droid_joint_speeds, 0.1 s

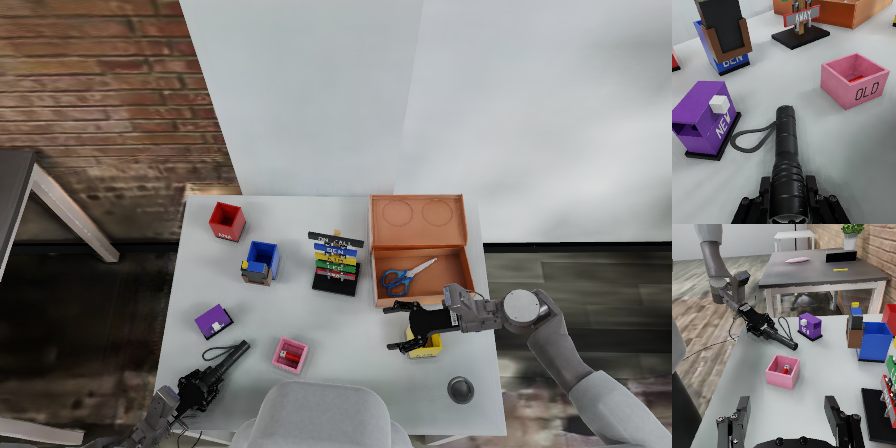R joints 32 81 -55 -108 62 -10 63, 290 -131 191, -9 96 -26, 99 7 -9, 70. L joints 12 93 75 -114 -25 -47 28, 213 266 18, 71 -59 -38, -66 -75 -7, 33. Camera 15 -21 1214, 45 1 -89, 2 -100 0

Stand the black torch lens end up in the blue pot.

[0.00, 0.00, 0.00, 0.00, 0.00, 0.00, 0.00, 0.00, 0.01, 0.29, 0.03, -0.27, 0.00, -0.04, 0.07, 1.00]
